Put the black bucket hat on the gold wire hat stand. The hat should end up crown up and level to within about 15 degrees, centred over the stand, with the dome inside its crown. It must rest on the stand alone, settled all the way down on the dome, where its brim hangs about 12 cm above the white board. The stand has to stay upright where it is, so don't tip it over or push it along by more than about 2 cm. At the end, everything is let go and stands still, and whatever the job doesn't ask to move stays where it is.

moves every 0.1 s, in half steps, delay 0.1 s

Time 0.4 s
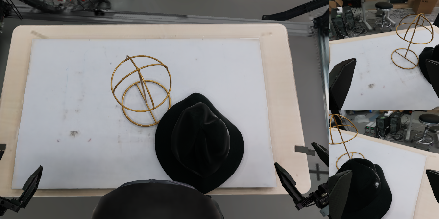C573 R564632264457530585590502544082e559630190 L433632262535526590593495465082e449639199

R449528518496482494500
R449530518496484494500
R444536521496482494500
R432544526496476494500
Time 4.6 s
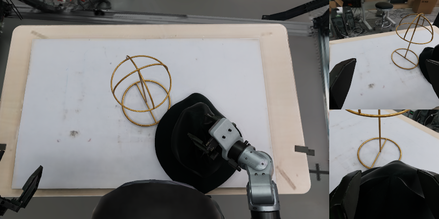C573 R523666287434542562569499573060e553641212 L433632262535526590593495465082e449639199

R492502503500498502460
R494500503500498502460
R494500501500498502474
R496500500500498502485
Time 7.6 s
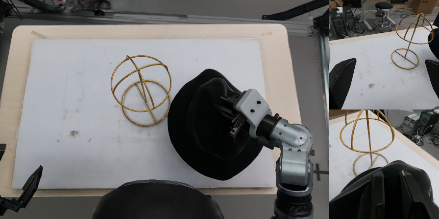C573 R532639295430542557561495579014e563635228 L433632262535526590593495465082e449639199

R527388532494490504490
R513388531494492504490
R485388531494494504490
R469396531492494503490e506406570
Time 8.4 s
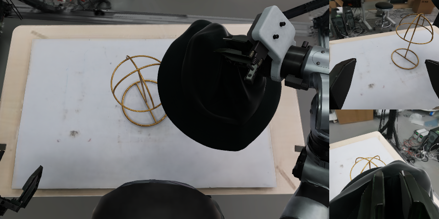C573 R523599306422541547549495587014e566607255 L433632262535526590593495465082e449639199

R432488528492504501490
R458490524496506500490
R458498528498506500490
R448500529500506500490
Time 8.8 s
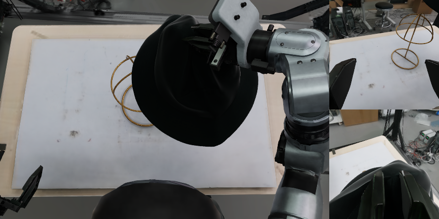C573 R511596309421542544548498588014e557603262 L433632262535526590593495465082e449639199

R428498528
R456498526500506498490
R456506528500508498490
R446512531500506498490
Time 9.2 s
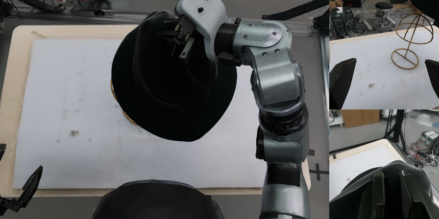C573 R500597312421542544548499588014e549602265 L433632262535526590593495465082e449639199

R426516528
R456508528502506498490
R464524523502506498490
R462538523504504498490
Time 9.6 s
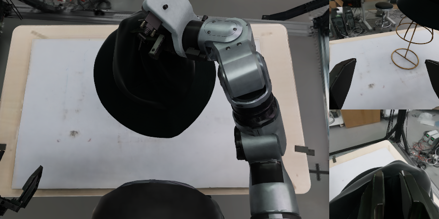C573 R489600315421543544548500588014e540603266 L433632262535526590593495465082e449639199

R450552522
R470536523504504498490
R483544515504504498490
R491560513
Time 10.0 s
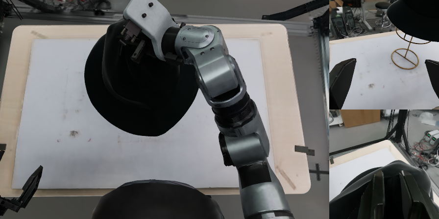C573 R482608317421543543548500588013e536608265 L433632262535526590593495465082e449639199

R487574507
R489568507506500497490
R491570507506500497490
R495554506
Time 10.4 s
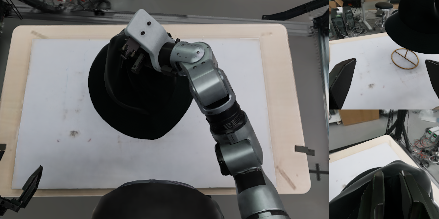C573 R481622317421543544549501587013e536615262 L433632262535526590593495465082e449639199

R495548506
R494548504
R494550504
R494540504
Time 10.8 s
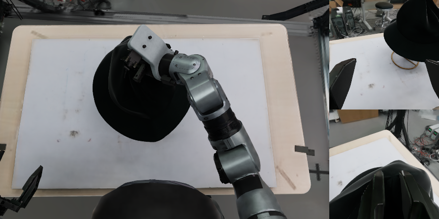C573 R481632318421543544549500587013e536620259 L433632262535526590593495465082e449639199

R496524504
R496514502
R498506502502500498527
R498504502502500498527
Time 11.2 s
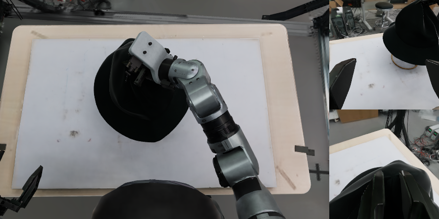C573 R480636318421542545549499587016e536622258 L433632262535526590593495465082e449639199

R498504500502500498521
R498504500502500498505
R496504500
R496500500
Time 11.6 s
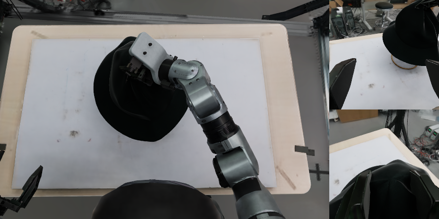C573 R480637318421542545549499587039e536623258 L433632262535526590593495465082e449639199

hold
R510492495500500498540
R519484490500500500540
R534470479500500500528
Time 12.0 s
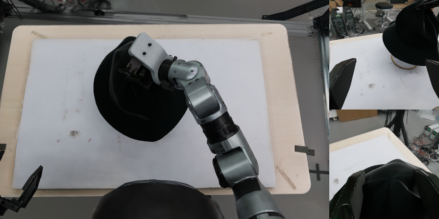C573 R481636318422543545549498587062e536623258 L433632262535526590593495465082e449639199

R546464470500500500510
R555454465
R561450461
R551454461
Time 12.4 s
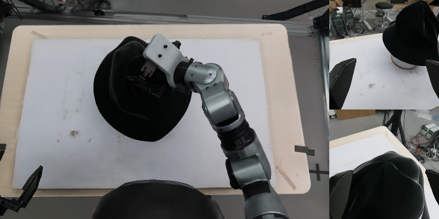C573 R490631314423544546550496587081e543624257 L433632262535526590593495465082e449639199

R543460466
R526478480
R513490491
R506498496
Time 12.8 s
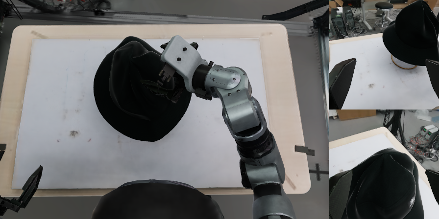C573 R496625309422543546549496587081e548624256 L433632262535526590593495465082e449639199

R506500499
R506500499
R506502499
R504502500
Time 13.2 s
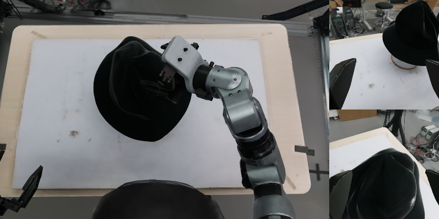C573 R496624309422543546549496587081e548624256 L433632262535526590593495465082e449639199

hold
hold
hold
hold
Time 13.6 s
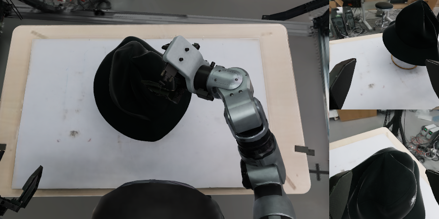C573 R497625309422543546549497587081e548624256 L433632262535526590593495465082e449639199

hold
hold
hold
hold
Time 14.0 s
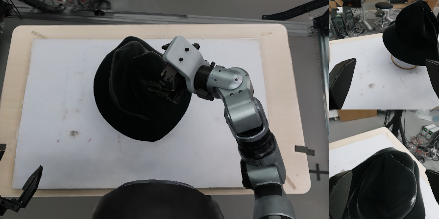C573 R497625309422543546549497587081e548624256 L433632262535526590593495465082e449639199

hold
hold
hold
hold
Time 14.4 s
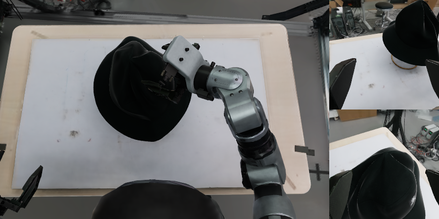C573 R497625309422543546549497587081e548624256 L433632262535526590593495465082e449639199

hold
hold
hold
hold
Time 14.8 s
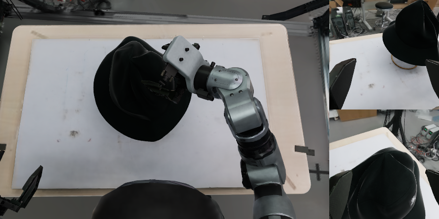C573 R497625309422543546549497587081e548624256 L433632262535526590593495465082e449639199

done
